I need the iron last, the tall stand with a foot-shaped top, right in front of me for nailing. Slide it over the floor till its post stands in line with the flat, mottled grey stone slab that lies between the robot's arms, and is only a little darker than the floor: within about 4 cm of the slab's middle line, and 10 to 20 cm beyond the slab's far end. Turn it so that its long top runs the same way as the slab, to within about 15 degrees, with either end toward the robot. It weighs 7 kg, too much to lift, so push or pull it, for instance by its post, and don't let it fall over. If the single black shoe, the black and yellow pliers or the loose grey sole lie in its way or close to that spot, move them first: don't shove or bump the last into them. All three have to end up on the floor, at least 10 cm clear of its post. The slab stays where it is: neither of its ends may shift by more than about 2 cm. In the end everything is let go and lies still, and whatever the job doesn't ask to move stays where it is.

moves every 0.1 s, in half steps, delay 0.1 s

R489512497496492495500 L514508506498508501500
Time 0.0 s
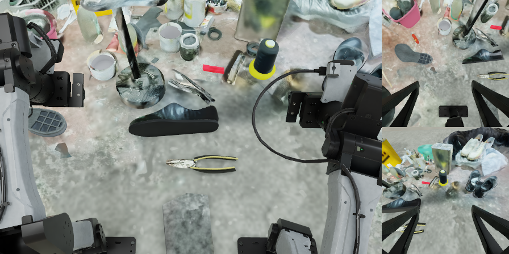C561 R569645351499555584600501500098 L431646349499589546600501501098

R477524495491484492500 L530516509497518503500
R450554489481462481500 L564540522494540506500
R430576485474444473500 L590558532490556509500
R414594481469428464500 L612572540487570513500
R408600481468420460500 L618576542485576513500
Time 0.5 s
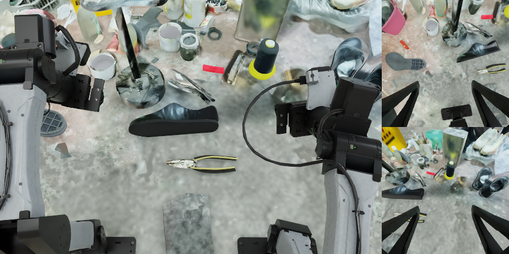C561 R559656348487567573597493524098 L446654354508591540596503473098

R405602480468416458500 L623578542486580515500
R409602477468418458500 L625580542486582515500
R413604478469418455500 L626580539486584515500
R417604476469420457500 L627576541487586513500
R419604476469420457500 L629562549492586509500
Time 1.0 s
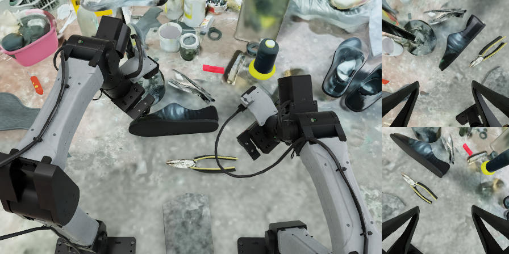C561 R537679343473588539564487575098 L472673362514597518567504426098

R418604474468420458500 L634556551496588506500
R423598476470422459500 L631554548495584504500
R427586483473424462500 L624556540491582505500
R441554498486440475500 L596540530492566502500
R454530506493454483500 L572528523496552499500
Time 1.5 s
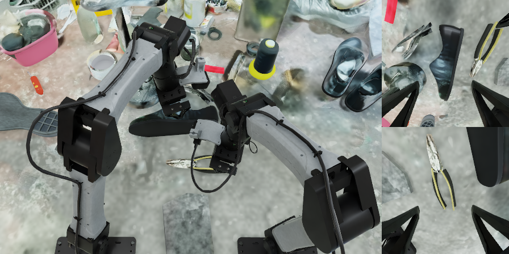C561 R521702336487599502517501599098 L497687371513599502521499402098

R475506512500472494500 L542506514501530496500
R484492516504484499500 L526496509502518493500
R490488514506492500500 L517492501502510493500
R490486514504494501500 L515494500500506494500
R489488512504494501500 L514496498498504494500
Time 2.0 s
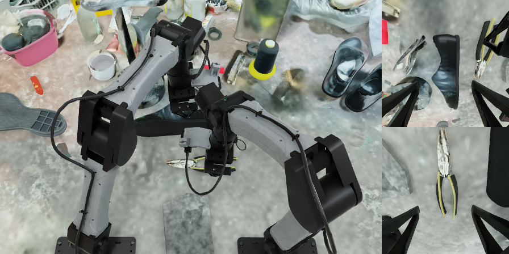C561 R520704336491600499507502600098 L500688373513599501509500400098

R489488512504494501500 L514496498498504494500
R492492509 L513498500498502494500
R496496506 L508500499
L504502499
hold
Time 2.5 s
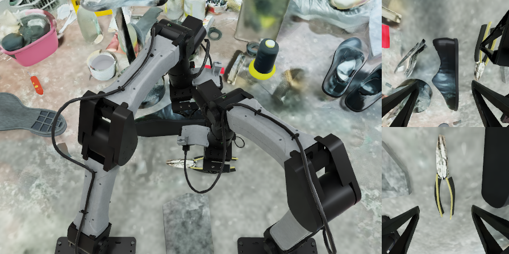C561 R518703338490600501505500600098 L502688373515599500508499400098

hold
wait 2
R500512500 L501520502
R498524501500498500500 L501538504
R499548498498496501500 L501578502
R500568494497494499500 L499606496
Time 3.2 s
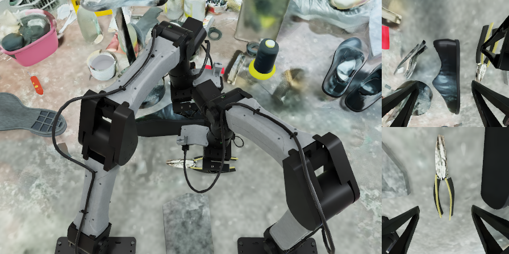C561 R517704340489599503504498600098 L503692374517599502508500400098

R507576483492496496500 L495606491495498504500
R510572478492496496500 L492594488495498504500
R508552480495498497500 L492566488
R510538480 L492546488
R509526482 L495526491
